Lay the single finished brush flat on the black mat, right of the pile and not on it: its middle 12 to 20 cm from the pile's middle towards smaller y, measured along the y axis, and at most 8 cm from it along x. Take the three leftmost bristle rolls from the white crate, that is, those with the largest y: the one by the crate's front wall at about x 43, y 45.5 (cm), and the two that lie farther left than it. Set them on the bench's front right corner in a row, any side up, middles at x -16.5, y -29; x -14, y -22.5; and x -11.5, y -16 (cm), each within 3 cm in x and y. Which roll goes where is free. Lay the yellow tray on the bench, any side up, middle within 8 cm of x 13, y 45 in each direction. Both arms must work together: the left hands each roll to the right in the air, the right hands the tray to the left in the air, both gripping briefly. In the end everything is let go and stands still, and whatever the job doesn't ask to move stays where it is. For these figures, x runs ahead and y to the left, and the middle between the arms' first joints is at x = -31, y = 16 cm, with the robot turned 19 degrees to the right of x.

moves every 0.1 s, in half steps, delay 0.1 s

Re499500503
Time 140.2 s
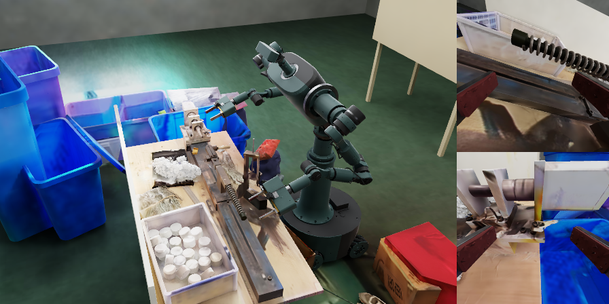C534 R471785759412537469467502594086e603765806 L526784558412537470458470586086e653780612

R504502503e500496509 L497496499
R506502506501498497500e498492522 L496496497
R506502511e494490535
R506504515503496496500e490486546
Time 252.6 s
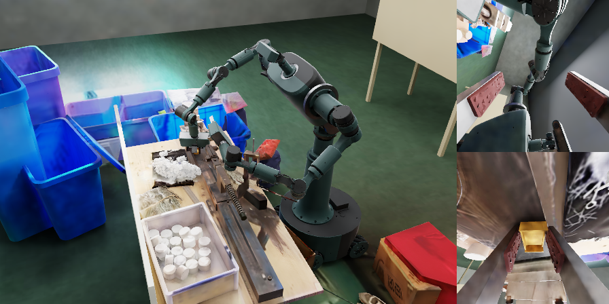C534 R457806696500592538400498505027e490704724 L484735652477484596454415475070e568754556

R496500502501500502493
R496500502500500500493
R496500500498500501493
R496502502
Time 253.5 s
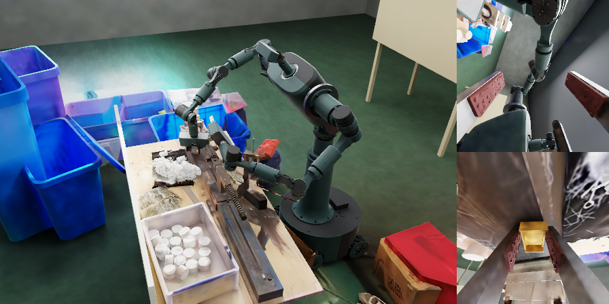C534 R456806696500593537400498506026e488701726 L484735652477484596454415475070e568754556

R518432441461524469490e466456543
R515392413445526461490e462446556
R502364406438524465490e463440563
R492358416443518474490e472444558
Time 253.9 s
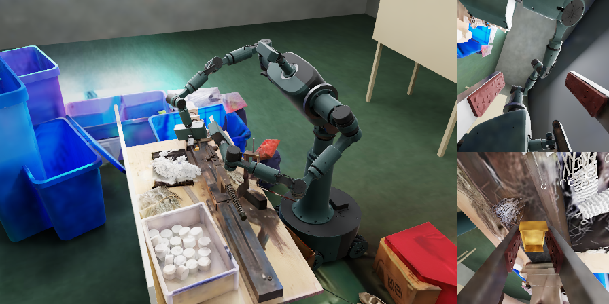C534 R459785679529596498406529517026e482694734 L484735652477484596454415475070e568754556

R490398447462510484490e484466538
R496460480486504494490e495488512
R499494498
hold
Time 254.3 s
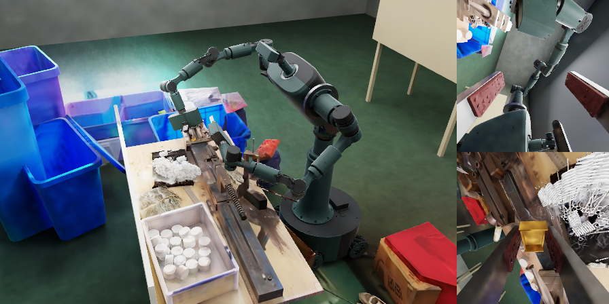C534 R458772673535592481409538516026e479687741 L484735652477484596454415475070e568754556

hold
hold
R505498497496498497490e497500504
R520492496488494490490e491498516
R537480494475488482490e483496536
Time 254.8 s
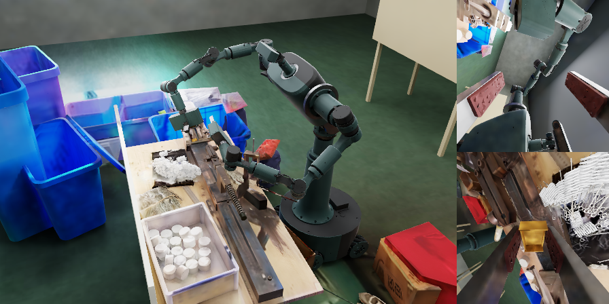C534 R462771672541588477411544509026e478687744 L484735652477484596454415475070e568754556

R547462491463486477490e476494553
R552440486454486472490e473494564
R551420485446486474490e476494569
R547402486440488477490e478490577
